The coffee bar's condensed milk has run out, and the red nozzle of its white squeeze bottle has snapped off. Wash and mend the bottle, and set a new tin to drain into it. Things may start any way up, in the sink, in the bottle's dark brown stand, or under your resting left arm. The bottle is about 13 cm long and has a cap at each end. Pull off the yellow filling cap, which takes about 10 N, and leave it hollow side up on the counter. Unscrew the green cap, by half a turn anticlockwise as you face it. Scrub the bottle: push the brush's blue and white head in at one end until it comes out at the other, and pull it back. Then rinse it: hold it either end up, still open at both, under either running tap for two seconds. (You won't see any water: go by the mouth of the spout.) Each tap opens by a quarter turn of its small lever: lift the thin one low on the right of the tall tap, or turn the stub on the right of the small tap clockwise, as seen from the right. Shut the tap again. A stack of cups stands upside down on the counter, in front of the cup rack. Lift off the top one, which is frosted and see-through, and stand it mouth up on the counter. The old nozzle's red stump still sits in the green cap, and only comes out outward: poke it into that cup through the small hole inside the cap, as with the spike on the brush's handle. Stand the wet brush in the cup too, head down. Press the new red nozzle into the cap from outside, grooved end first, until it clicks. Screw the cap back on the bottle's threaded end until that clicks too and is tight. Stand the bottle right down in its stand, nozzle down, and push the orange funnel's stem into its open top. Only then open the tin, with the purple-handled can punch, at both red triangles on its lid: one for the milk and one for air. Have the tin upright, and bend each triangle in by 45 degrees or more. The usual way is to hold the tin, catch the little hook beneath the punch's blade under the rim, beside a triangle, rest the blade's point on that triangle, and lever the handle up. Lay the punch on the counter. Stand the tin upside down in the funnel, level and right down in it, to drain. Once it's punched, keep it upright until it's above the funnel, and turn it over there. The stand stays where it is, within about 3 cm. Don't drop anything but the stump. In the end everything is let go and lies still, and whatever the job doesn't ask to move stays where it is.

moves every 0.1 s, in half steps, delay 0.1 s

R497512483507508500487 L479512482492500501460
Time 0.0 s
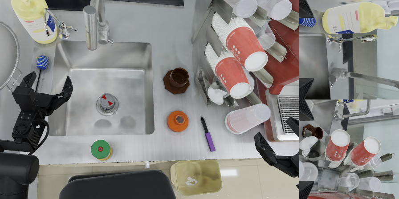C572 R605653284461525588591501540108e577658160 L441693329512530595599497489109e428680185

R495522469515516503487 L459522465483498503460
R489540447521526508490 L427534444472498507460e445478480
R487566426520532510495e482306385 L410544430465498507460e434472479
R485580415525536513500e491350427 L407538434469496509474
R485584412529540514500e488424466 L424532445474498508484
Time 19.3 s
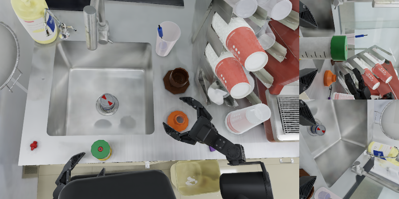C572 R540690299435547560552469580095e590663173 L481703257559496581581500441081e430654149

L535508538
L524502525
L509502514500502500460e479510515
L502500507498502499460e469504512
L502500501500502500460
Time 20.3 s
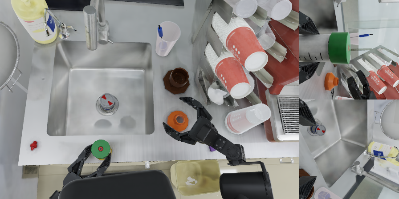C572 R540690299435547560552469580095e590663173 L487705266558500581581500442052e424658154

L512444551503502500490
L524452579503504500490e482530534
R486502505495498504500 L531456600504504498490e487552555
R475504511492496507500 L538460604504506501490
R436506530487490515500 L539462605504506501490
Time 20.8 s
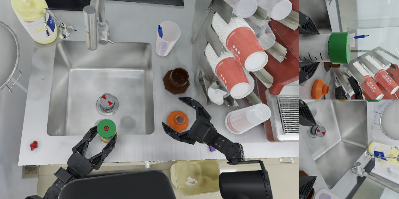C572 R538690300434547559552472581095e590665176 L492696282560502580580500440052e423663160

R404514546476484522500 L538460607504506498490
R402506550479484522486 L538462607504506498490e504560597
R416500548483486520486 L537460609506506499490e499554606
R439500532488490516489 L535466595506506499490
R458498527493494510500 L530470581
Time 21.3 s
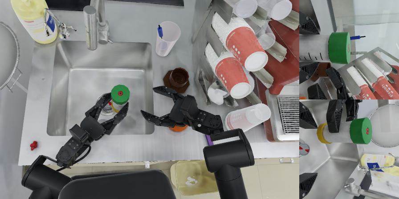C572 R519694308422545543546495589086e589675196 L500691306564501577577500436052e425677179

R479500512496496505500 L523478556e495518568
R491498506 L516482539503502500490e482510556
L510492517
L502494507
hold
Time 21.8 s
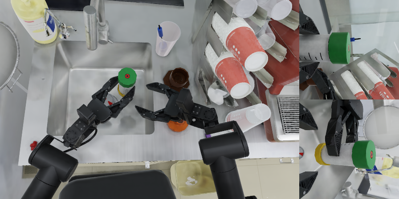C572 R514694311419543539543500590082e587677203 L505686319565499576576501435052e426682194

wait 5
R483510513501492506500
R467522525505484511500
R448526534504486508500
R435522534501490506500
R444508526502496504500
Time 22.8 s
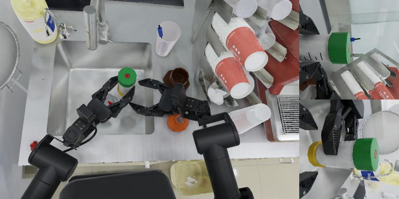C572 R508697315414538533536500593082e585678208 L505686320565499576576501435052e425682194

R463502517
R482500507500500500460
R495500504500500500460e512496511
R500502503500500500460e515494506
R501502498500500497460
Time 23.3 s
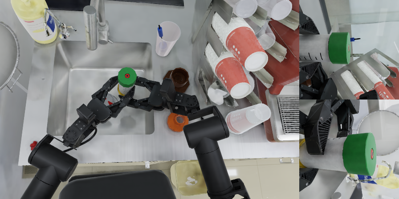C572 R499698319412535532534500594062e581680214 L505686320565499576576501435052e425682194

R500502500498500499460
R500502500500500500460
hold
hold
hold
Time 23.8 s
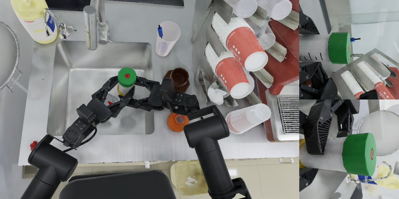C572 R499698319412535532534500594062e582680215 L505686320565499576576501435052e425682194

R503520500
R503538500
R504550495
R503552490 L503496500e480496510
R502530442 Le478496513
R507520396498502499490 L500504500
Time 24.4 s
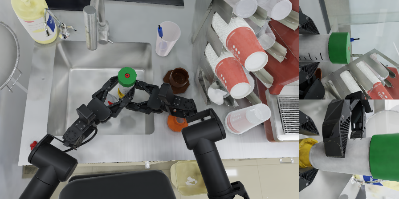C572 R499706318412535532534500594062e581680213 L505686320565499576576500435052e424681195

R511516369498504499490 L500504500
R513512366 L497504500
R513514363 L494504508517506525490
R512516365496502499490 L490504517536512549490
R511532387 L486502529553516566490
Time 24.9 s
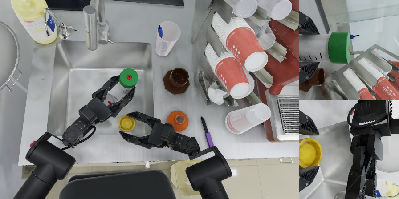C572 R501709286413535534536499593062e587671184 L505686320568500574573516433052e419680199

R507546409 L488504531562518575490
R508546449 L484504533564518579490
R503536475 L484502533564518579490
R501516496501502498519 L485500531555516567490
R500506500501502498519 L487500528546514559490
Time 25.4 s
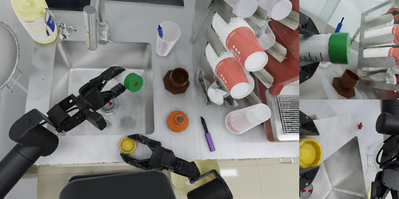C572 R502717270413536534537501593062e588663172 L502686327576511564525586455052e405674215

R501504498500500500516 L489500522534508542490
R501502498500500500507 L490498517523506526490
L494500508511502513490
L494500508
L495502504
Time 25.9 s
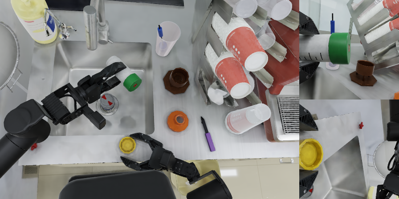C572 R502718270413536535537500593079e588663171 L501686330576518562497597475052e400670223

L496502502
L496502502
L495502504
L495502504
L495502504
L498502503
L498502503
L496502505
L496502505
L498502503
hold
hold
L498500503
L498500503
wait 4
R508474503
R514448505
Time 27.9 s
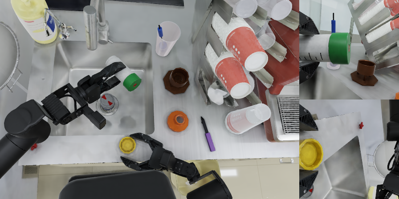C572 R503717270413536535537500593079e587663171 L500687331575518563497597475052e400670223

R519424529487514515500
R524418552473526527500
R527420579463538540500
R526424596457548548500
R528426604456552550500e433544520
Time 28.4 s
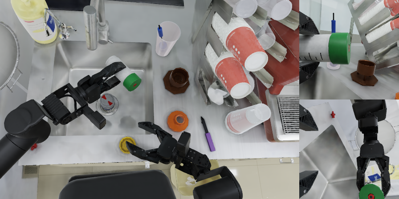C572 R508699282415526547553532578079e581665169 L500687331575518563497597475052e400670223

R528424604456550550500e428548537
R526436590462542542500
R524438582470538538500
R520452561480528527500e473524537
R514470542487518518500e503514527
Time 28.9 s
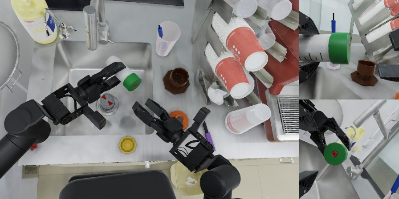C572 R514684304431517571554577534079e563675177 L500687331575518563497597475052e400670223

R506490519492508507500
R501496506
hold
hold
hold
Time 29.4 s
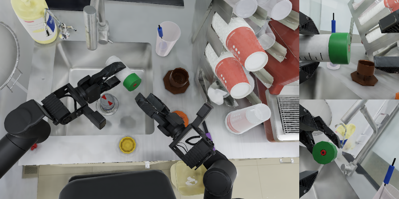C572 R515682308435517574552581527079e563677180 L500687331575518563497597475052e400670223

R488500516
R478504531
R459506547e519518549
R449508557e524520559
R452508542
R466504530
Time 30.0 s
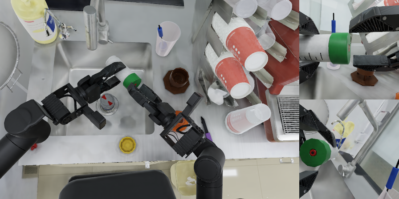C572 R509683317435517574553581527079e565680188 L500687331575518563497597475052e400670223

R485502517502498501460e528502523
R492500507500498503460e545496513
R497506500498498499460
R496504499500498500460
R497502498500500500460
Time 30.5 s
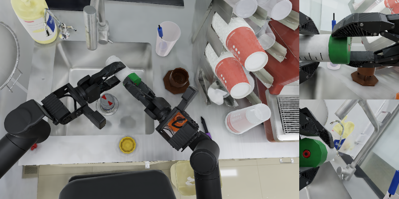C572 R505683321434517573552581528059e570681194 L500687331575518563497597475052e400670223

R497502498500500500460
R497502498
R497502498
R497502498
R497502498
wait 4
R498502499511496488490
R498502499522494474490
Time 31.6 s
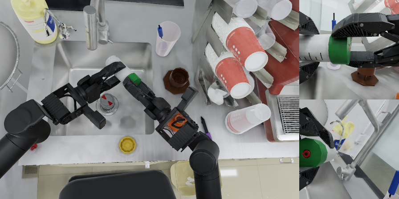C572 R505684321434516574553579530059e571680194 L500687331575519563497597475052e400670223

R500500497535490459490e573482511
R501500496544488450490e585476515
R499500494557484435490
R500500497566482427490
R500500497568482423490
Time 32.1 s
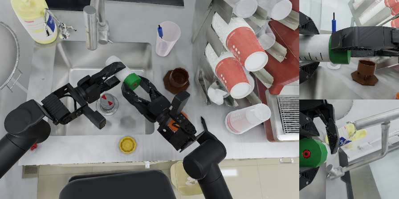C572 R505683321434516574574530560059e587675197 L500687331575519563497597475052e400670223

R500502497569482422490
R501502498569482422490
R503502500568482421490
R503502500568482421490e548464543
R503500500569482422490e541466539
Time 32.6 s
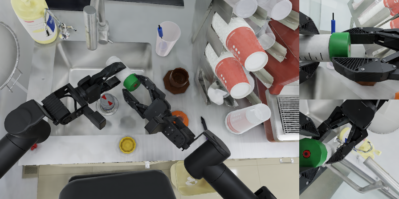C572 R505683320434517573551438560059e604666207 L501687330576518563497597475052e400670223

R504500501570482425490
R504500501569482422490
R505500504569482422490
R505498504568482423490
R507496500566484427490
